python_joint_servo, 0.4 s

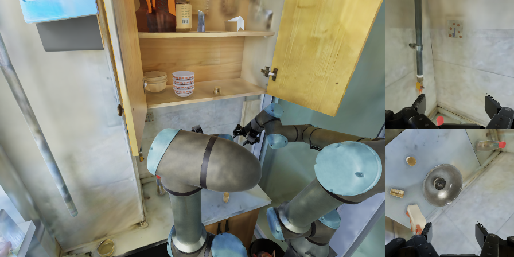R joints 74 -109 128 -141 -73 31, 491 -134 470, 56 14 -82, 52 70 48, 66. L joints 47 -95 135 -169 -31 -226, 557 194 488, 81 42 -41, 45 -89 -2, 87. Camera -269 436 1055, 82 -31 -49, -35 -94 0
right.servo_j([1.286, -1.901, 2.240, -2.464, -1.280, 0.546])
right.gripper.move(0.066)
left.servo_j([0.828, -1.660, 2.365, -2.943, -0.545, -3.940])
left.gripper.move(0.087)

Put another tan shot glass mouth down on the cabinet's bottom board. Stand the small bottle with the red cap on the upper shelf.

right.servo_j([1.287, -1.844, 2.239, -2.464, -1.300, 0.451])
left.servo_j([0.840, -1.574, 2.371, -2.993, -0.522, -3.985])
